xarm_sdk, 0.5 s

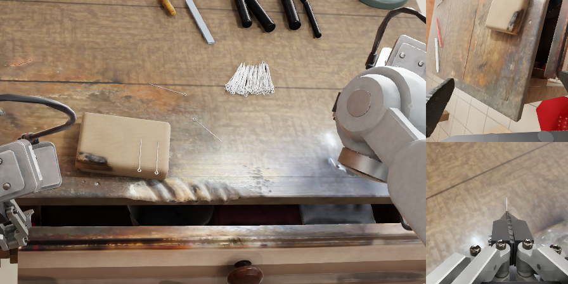R 817 -186 39, 68 -11 -73, -17 -99 0, 1. L 563 188 95, 74 -3 -67, -59 -50 -64, 100. Camera -6 -7 831, 67 0 -74, 19 -97 17
right.set_servo_cartesian([817.2, -186.4, 39.3, -179.8, -43.2, -9.9])
right.set_gripper_position(12)
left.set_servo_cartesian([562.6, 187.8, 95.4, -136.4, -22.6, -70.0])
left.set_gripper_position(847)

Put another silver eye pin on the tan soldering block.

right.set_servo_cartesian([792.1, -146.2, 45.4, -180.3, -43.0, -6.9])
right.set_gripper_position(0)
left.set_servo_cartesian([562.3, 187.6, 95.3, -136.3, -22.6, -70.1])
left.set_gripper_position(850)
